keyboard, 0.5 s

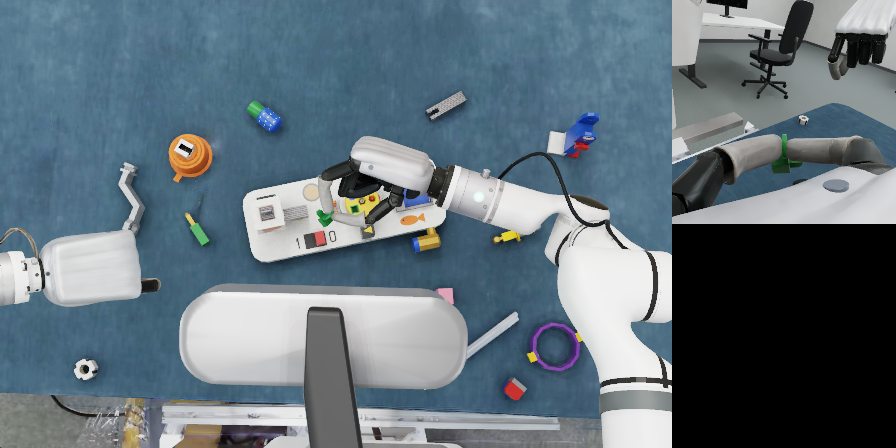R -8 883 148, -75 11 -66, -66 -19 72, 1, tips 1 99 114, -16 104 146, -14 79 81, -30 80 71, -46 83 61. L -273 898 56, 5 97 -24, 98 0 20, 25, tips 0 91 123, 20 116 146, 18 80 82, 34 81 71, 54 79 71. Camera 1120, 0 99 15, 100 0 0

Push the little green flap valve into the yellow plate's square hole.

R> a4 r30 w2 k17 e5 j8 x1 L> z5
